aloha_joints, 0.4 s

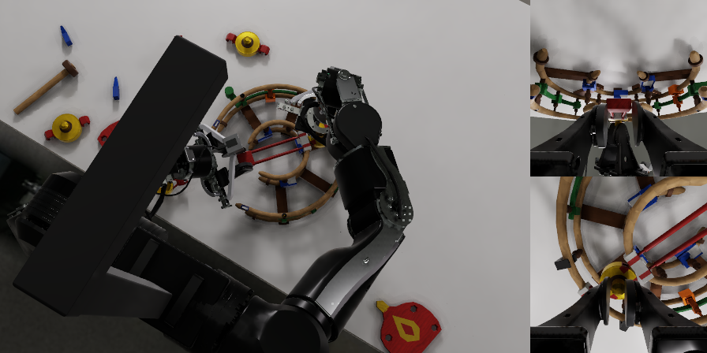R joints 59 5 -73 52 68 -26 -77, 363 -24 86, 1 -1 -100, -22 98 -1, 16. L joints 9 -27 26 110 -18 -11 40, 246 70 78, 58 -45 -68, 61 79 0, 27. Camera 38 -107 1193, 18 11 -98, 53 -85 0
[0.154, -0.467, 0.457, 1.919, -0.310, -0.193, 0.698, 0.32, 1.029, 0.084, -1.279, 0.904, 1.181, -0.457, -1.347, 0.19]

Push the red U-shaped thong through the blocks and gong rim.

[0.124, -0.442, 0.470, 1.897, -0.306, -0.188, 0.711, 0.00, 1.025, 0.091, -1.278, 0.919, 1.177, -0.464, -1.344, 0.00]
